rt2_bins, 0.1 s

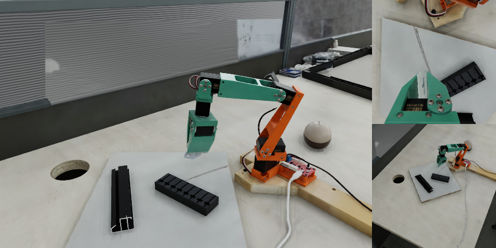R 115 35 82, 11 0 -99, -46 88 -5, 1. Camera 26 490 348, 22 -88 -41, -97 -24 -1

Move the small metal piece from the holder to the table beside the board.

0 133 113 128 129 129 91 255
